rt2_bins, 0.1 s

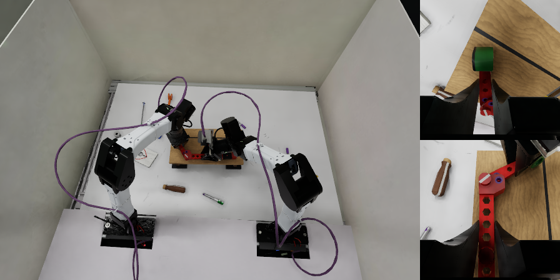R 286 27 99, -6 88 -47, 100 6 -1, 22. L 330 130 99, 21 12 -97, 55 -84 1, 17. Camera -108 -23 984, 47 2 -88, 5 -100 0

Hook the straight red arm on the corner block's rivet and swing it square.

0 129 128 128 129 128 128 225 129 126 128 128 128 117 247
